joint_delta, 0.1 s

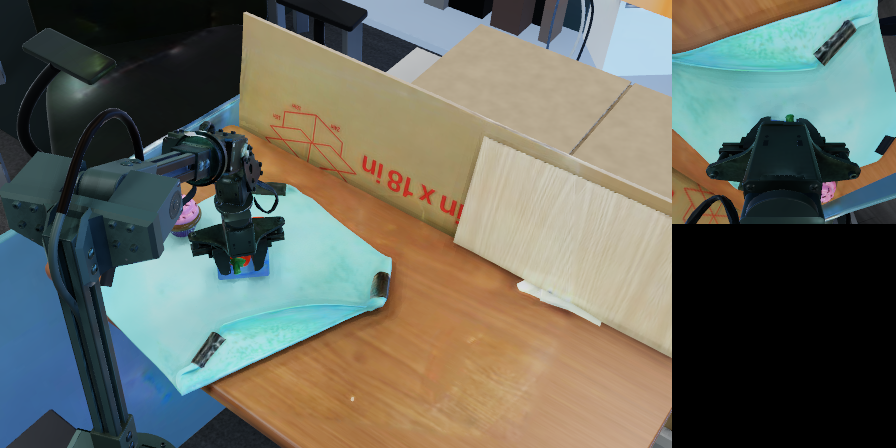R joints 24 4 29 -1 55 151, 255 114 55, 2 2 -100, -80 60 0, 24. Camera -153 -349 732, 54 44 -71, 63 -78 0

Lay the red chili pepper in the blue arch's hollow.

R505499501499499501490
